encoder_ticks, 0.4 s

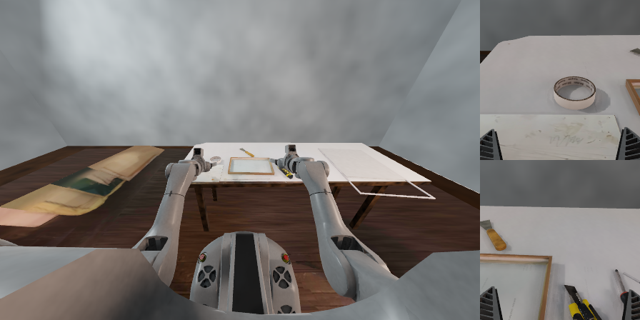R joints -67 0 0 -102 0 -55 1, 512 -232 110, 90 0 -43, 0 -100 0, 119. L joints 68 0 -1 -101 0 55 1, 504 246 84, 88 3 -47, 3 -100 0, 119. Base. Camera -242 23 547, 86 0 -50, 1 -100 0
1283,2047,2052,886,2046,1427,2055,119,2823,2048,2036,899,2048,2674,2057,119,0,0,2048

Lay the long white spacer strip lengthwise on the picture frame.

1283,2047,2052,886,2046,1427,2055,119,2823,2048,2036,898,2048,2674,2057,119,19,0,2048
